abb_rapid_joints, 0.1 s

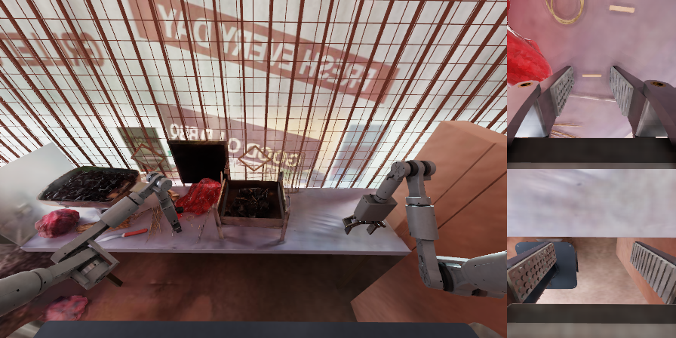R joints -76 82 118 -117 26 135 3, 430 -422 133, 0 0 -100, 0 -100 0, 81. L joints 48 87 -74 -68 -31 98 23, 530 384 14, 1 0 -100, -82 -57 0, 41. Torso joints 154. Base. Camera 55 2 747, 79 0 -61, 0 -100 0
T_ROB_R: MoveAbsJ [-76.2,82.0,118.0,-117.2,26.5,135.3,3.2], vmax, fine, tool0;
T_ROB_R: g_MoveTo 80.6;
T_ROB_L: MoveAbsJ [48.0,86.8,-73.7,-68.4,-30.6,98.3,23.1], vmax, fine, tool0;
T_ROB_L: g_MoveTo 41.1;
Set_torso [154.0];
Set_base [0.0,0.0,0.0];

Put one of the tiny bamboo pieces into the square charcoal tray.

T_ROB_L: MoveAbsJ [48.0,86.8,-73.7,-68.4,-30.7,98.4,23.1], vmax, fine, tool0;
T_ROB_L: g_MoveTo 36.0;
